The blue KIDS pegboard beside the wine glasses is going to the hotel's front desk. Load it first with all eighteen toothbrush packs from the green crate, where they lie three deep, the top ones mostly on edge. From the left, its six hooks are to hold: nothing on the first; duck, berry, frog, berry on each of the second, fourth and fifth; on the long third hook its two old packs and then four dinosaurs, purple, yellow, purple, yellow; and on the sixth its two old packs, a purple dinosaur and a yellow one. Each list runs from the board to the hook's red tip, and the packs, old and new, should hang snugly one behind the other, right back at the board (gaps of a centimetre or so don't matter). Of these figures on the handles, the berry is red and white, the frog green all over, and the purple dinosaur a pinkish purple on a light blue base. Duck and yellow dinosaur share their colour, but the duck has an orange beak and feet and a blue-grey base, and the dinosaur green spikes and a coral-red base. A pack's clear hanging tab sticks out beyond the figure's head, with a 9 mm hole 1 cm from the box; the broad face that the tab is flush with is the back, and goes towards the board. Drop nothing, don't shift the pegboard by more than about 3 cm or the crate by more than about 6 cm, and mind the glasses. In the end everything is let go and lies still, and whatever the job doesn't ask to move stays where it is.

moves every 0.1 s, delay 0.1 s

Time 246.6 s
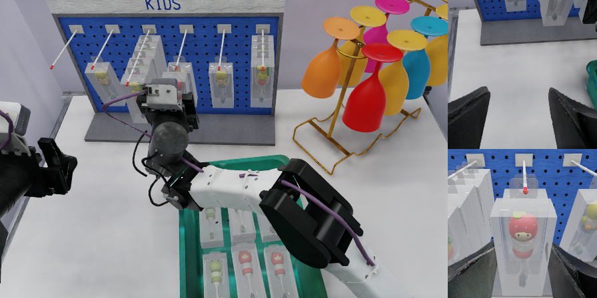C550 R469624404509476597600501491049 L420618357514526596599499486067

R502502502
R502502502
R502502502
R501502502
R502502502
R501502501
R501501498
R500500494
R500501489
R500501485
R500501483
R500501481
R500496480
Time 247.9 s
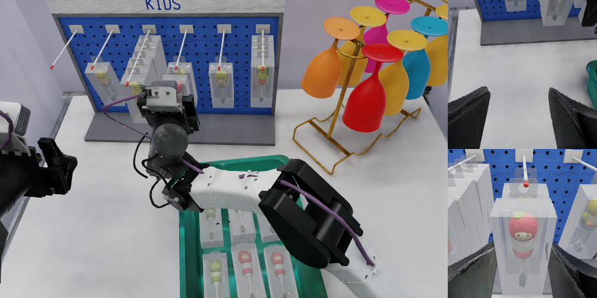C550 R470627404508477597600498491049 L420618357514526596599499486067

R500493480
R500490483502500503490
R500486487502500504490
R500484489503500504490
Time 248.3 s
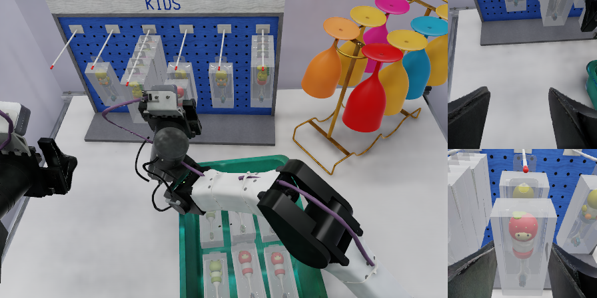C550 R470629404509478597599496490049 L420618357514526596599499486067

R498484488503500505490
R498484488503499505490
R498484488503499505490
R498484488503499505490
R498484488503500504490
R498484487503499504490
R498485488503500504490
R500486490502500504490
R500488491501500503490
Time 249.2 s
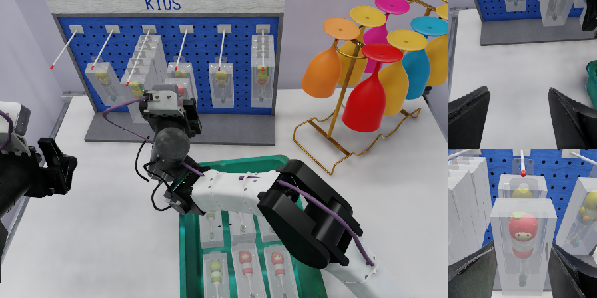C550 R470627403510477597599498490049 L420618357514526596599499486067

R500490493
R501492496
R501497499
R501502501
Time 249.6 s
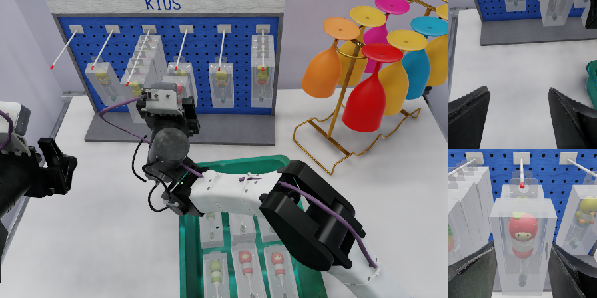C550 R470623401510475596600502490049 L420618357514526596599499486067

R500507502
R500507502
R500505502
R499505502
